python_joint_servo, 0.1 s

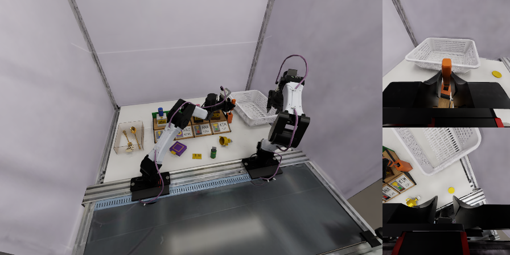R joints -33 56 67 -67 -3 -5, 180 -415 228, 50 -26 -82, -46 -89 0, 44. L joints -51 143 104 45 26 -2, 380 -272 156, 23 -97 8, -97 -24 -1, 20. Camera -432 176 756, 72 -14 -68, -19 -98 0
right.servo_j([-0.584, 0.982, 1.176, -1.166, -0.059, -0.082])
right.gripper.move(0.044)
left.servo_j([-0.886, 2.496, 1.810, 0.783, 0.453, -0.037])
left.gripper.move(0.020)

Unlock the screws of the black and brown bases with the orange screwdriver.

left.servo_j([-0.887, 2.417, 1.824, 0.660, 0.437, -0.032])
left.gripper.move(0.000)
